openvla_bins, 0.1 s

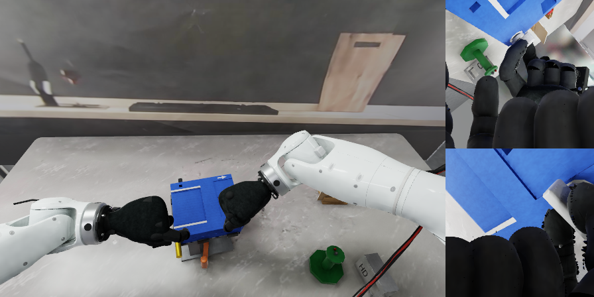R 33 181 624, -1 72 70, 95 -20 22, 7, tips 9 -138 179, 15 -147 177, 2 -129 114, 45 -151 89, 21 -128 75. L -107 201 554, 49 60 64, 84 -51 -16, 30, tips -25 141 205, -24 170 193, -16 130 115, -2 131 104, 11 127 98. Camera 711, 1 -72 -70

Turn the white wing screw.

127 128 128 128 139 138 0 128 128 128 128 128 128 128 128 128 128 128 128 128 128 128 128 128 128 128 128 128 85 128 128 128 128 128 128 128 128 128 128 128 128 128 128 128
